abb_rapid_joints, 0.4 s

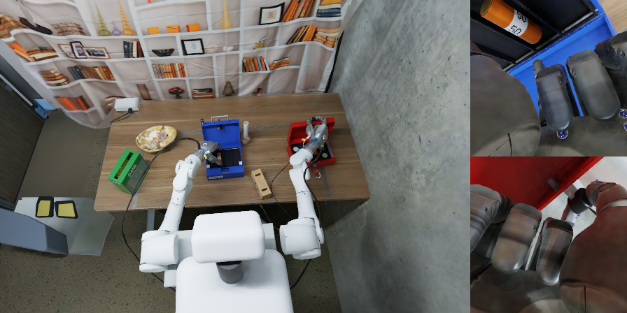R joints -54 -20 2 -96 -4 -23 -40, 654 -475 218, 94 8 -32, -8 100 0, 14, tips -51 -149 233, -51 -169 232, -27 -142 136, -6 -143 132, 16 -145 129. L joints 55 14 16 -114 69 1 -48, 529 38 103, 1 -26 -97, 100 0 1, 76, tips -59 126 228, -59 217 228, -21 153 128, 0 156 123, 20 157 118. Camera -143 -14 1345, 47 -3 -88, -8 -100 -1
T_ROB_R: MoveAbsJ [-54.5,-20.5,2.3,-96.1,-4.0,-22.5,-39.5], vmax, fine, tool0;
T_ROB_R: g_MoveTo 13.6;
T_ROB_R: Set_thumb [-51.2,-148.9,232.6];
T_ROB_R: Set_index [-50.9,-169.4,231.7];
T_ROB_R: Set_middle [-26.7,-141.9,136.4];
T_ROB_R: Set_ring [-5.7,-143.5,132.2];
T_ROB_R: Set_little [15.8,-145.2,128.5];
T_ROB_L: MoveAbsJ [54.7,13.9,15.9,-114.0,68.7,1.1,-47.8], vmax, fine, tool0;
T_ROB_L: g_MoveTo 76.0;
T_ROB_L: Set_thumb [-58.8,126.2,228.2];
T_ROB_L: Set_index [-59.1,216.5,228.4];
T_ROB_L: Set_middle [-21.4,153.1,127.5];
T_ROB_L: Set_ring [-0.4,155.9,123.1];
T_ROB_L: Set_little [20.2,157.3,118.2];

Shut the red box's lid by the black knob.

T_ROB_R: MoveAbsJ [-63.2,-22.3,5.9,-109.7,-2.9,-31.7,-37.0], vmax, fine, tool0;
T_ROB_R: g_MoveTo 0.0;
T_ROB_R: Set_thumb [-51.1,-149.0,232.5];
T_ROB_R: Set_index [-50.8,-169.1,231.6];
T_ROB_R: Set_middle [-26.6,-141.9,136.5];
T_ROB_L: MoveAbsJ [47.5,21.2,14.0,-112.5,60.2,-13.0,-49.8], vmax, fine, tool0;
T_ROB_L: g_MoveTo 78.3;
T_ROB_L: Set_thumb [-58.7,126.6,228.2];
T_ROB_L: Set_index [-59.0,216.3,228.4];
